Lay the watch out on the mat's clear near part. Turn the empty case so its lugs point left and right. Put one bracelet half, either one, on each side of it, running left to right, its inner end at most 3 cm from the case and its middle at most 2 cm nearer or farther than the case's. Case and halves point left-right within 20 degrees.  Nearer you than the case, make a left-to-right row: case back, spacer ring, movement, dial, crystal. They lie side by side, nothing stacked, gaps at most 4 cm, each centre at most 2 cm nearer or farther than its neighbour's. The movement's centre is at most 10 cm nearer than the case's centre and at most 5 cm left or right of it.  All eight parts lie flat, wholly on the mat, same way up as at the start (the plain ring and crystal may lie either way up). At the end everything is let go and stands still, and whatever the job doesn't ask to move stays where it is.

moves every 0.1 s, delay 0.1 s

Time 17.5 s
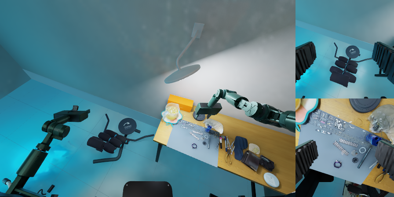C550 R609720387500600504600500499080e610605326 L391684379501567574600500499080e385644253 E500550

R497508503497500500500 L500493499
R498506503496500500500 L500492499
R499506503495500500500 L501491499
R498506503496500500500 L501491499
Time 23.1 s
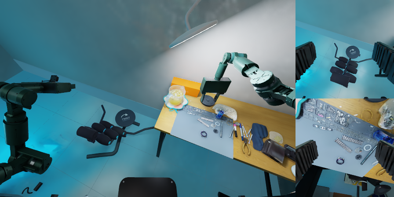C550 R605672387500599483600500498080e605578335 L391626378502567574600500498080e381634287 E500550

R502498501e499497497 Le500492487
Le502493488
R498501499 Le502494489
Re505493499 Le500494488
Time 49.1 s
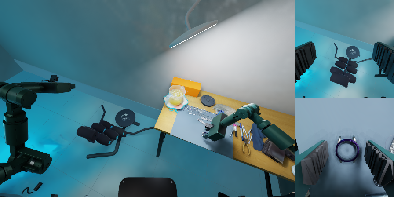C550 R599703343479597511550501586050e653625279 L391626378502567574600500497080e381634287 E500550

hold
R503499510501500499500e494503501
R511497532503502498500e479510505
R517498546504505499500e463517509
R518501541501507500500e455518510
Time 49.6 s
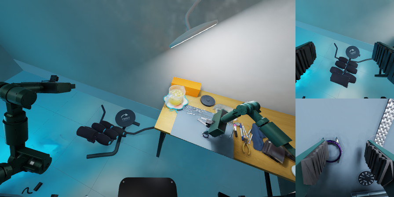C550 R604702352482597514552497585050e648628280 L391626378502567574600500497080e381634287 E500550

R512506524497506502500e456514511
R504506510496504503500e469508508
R500503502498502501500e487503503
hold
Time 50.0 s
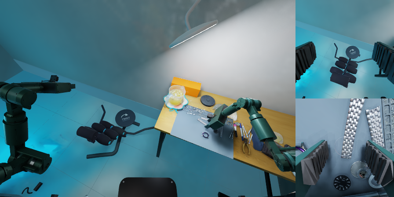C550 R609704361481597513558500581050e634633283 L391626378502567574600500497080e381634287 E500550

hold
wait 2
R499501501
R498502501
R497502501
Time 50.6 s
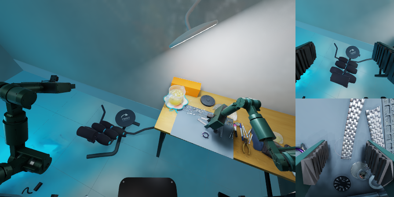C550 R608705362482597513558500581050e633633284 L391626378502567574600500497080e381634287 E500550

R497503501
R498503502
R499503501
R500504500
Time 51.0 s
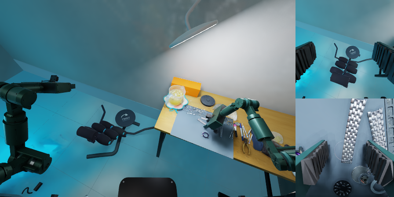C550 R607706362482597513558500581050e632633284 L391626378502567574600500497080e381634287 E500550

R500504499
R500504499
R500503499
hold
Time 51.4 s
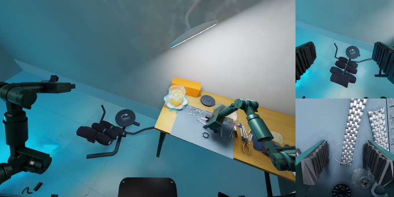C550 R607707363481597513558500581050e632633284 L391626378502567574600500497080e381634287 E500550

hold
hold
hold
R500499500500500500473
R500499500500500500473
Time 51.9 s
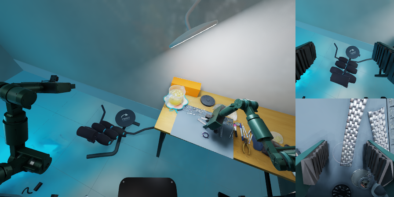C550 R607707363481597513558500581041e632633284 L391626378502567574600500497080e381634287 E500550

R500500500500500500481
R500500501500500500492
R500499500500500500493
R500499500500500500493
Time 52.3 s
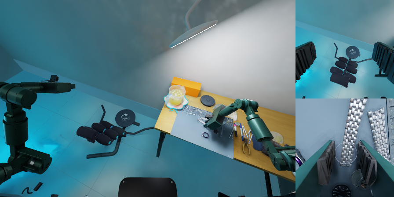C550 R607707363481597513558500581030e632633284 L391626378502567574600500497080e381634287 E500550

R500494500
R500488500
R500485500
R500491500
R500497500
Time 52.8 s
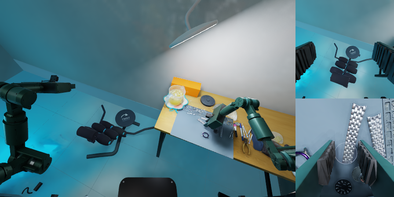C550 R606704362481597513557500582030e632633284 L391626378502567574600500497080e381634287 E500550

hold
hold
R505500498501501500490e505500496
R516500490502504499490e518500485
R527500479503508497490e533499472
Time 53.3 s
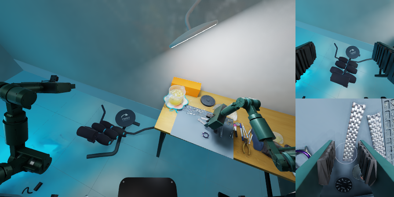C550 R609703361482597515560499580030e637632280 L391626378502567574600500498080e381634287 E500550

R531498467503509496490e545495462
R526496454502507498490e552488456
R516494444501504500490e553481455
R505493437499502501490e549475459
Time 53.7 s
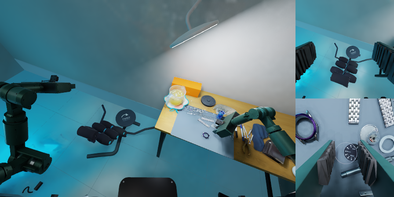C550 R618702346486597520569495573030e653630267 L391626378502567574600500497080e381634287 E500550

R496493437497501502490e542473468
R493494446496500502490e531476478
R495495464496500502490e518484488
R498498486e507493496
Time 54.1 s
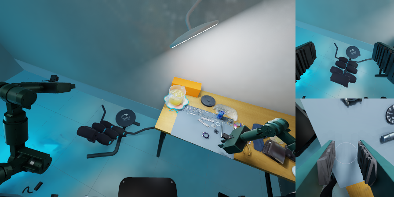C550 R617699322484597516570500571030e668621254 L391626378502567574600500497080e381634287 E500550

R500499497
hold
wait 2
R500508502e493506496
R500525501e481517488
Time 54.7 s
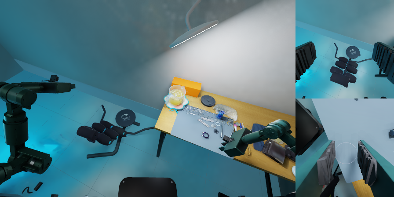C550 R617700320483597515570501571030e669620253 L391626378502567574600500497080e381634287 E500550

R499529499e478519486
R498515498e488509492
R499503499
hold
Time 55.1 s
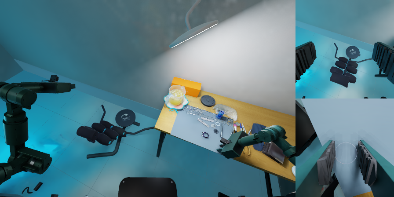C550 R617708320484597515571501571030e664625249 L391626378502567574600500497080e381634287 E500550

hold
hold
R500499500500499500514
R500499500500499500509
R500493500
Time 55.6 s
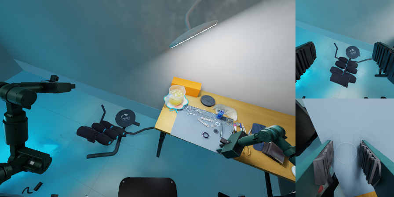C550 R617708320483597515570501571040e664625249 L391626378502567574600500497080e381634287 E500550

R500487500
R500485501
R500485500
R500485500
